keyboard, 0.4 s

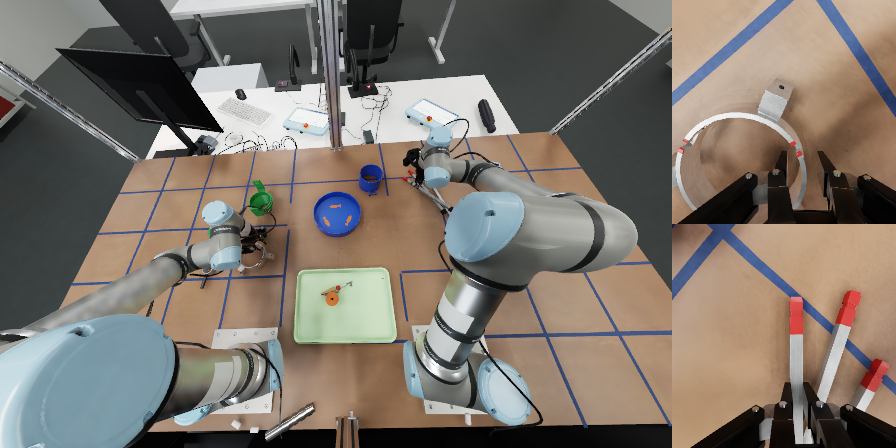R 360 787 550, 11 99 7, 73 -13 67, 12. L -376 782 254, 0 100 0, 58 0 81, 29. Camera 813, -5 91 41, 100 5 0

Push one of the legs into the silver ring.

R> a1 f1 s1 x12 L> x29
